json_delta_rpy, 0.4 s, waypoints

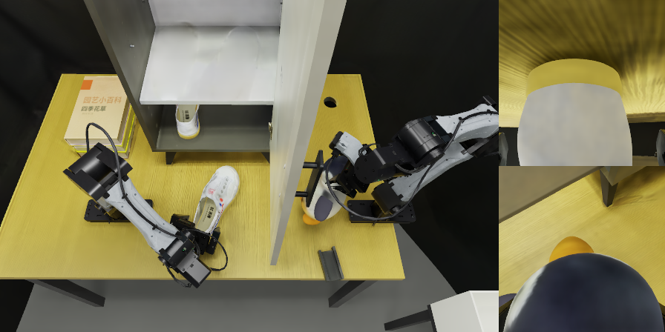R 11 -221 243, 32 52 -79, 85 -53 -1, 79. L -57 139 46, 68 -27 -68, 38 92 1, 97. Camera -414 0 998, 51 0 -86, 0 -100 0

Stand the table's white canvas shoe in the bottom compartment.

{"right": {"rotation": {"roll": -0.1, "pitch": 0.0, "yaw": 0.0}, "grip": 0.39}, "left": {"position": {"x": 1.5, "y": 0.6, "z": -0.9}, "rotation": {"roll": 0.2, "pitch": -0.5, "yaw": 0.1}, "grip": 0.95}}
